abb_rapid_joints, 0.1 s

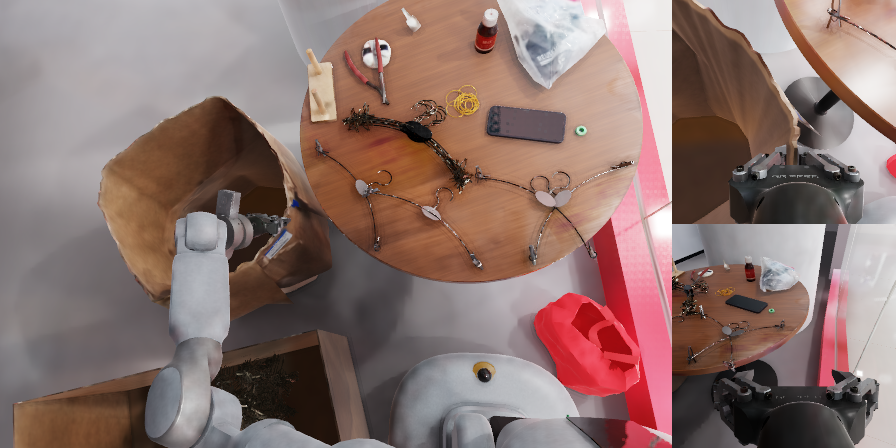R joints -122 72 72 135 20 -32 -39, 295 -341 186, 77 23 -60, 29 -96 1, 102. L joints 55 -31 -6 -54 -38 33 45, 477 522 -47, 38 -31 -87, -27 -94 22, 14. Camera 161 202 1040, 26 17 -95, 4 -99 -16
T_ROB_R: MoveAbsJ [-121.5,71.8,71.6,135.1,19.6,-32.5,-38.6], vmax, fine, tool0;
T_ROB_R: g_MoveTo 101.8;
T_ROB_L: MoveAbsJ [54.7,-31.4,-6.0,-53.6,-37.7,33.4,45.4], vmax, fine, tool0;
T_ROB_L: g_MoveTo 13.7;

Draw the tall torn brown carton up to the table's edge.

T_ROB_L: MoveAbsJ [58.0,-29.6,-4.9,-61.4,-44.5,35.0,38.8], vmax, fine, tool0;
T_ROB_L: g_MoveTo 0.0;
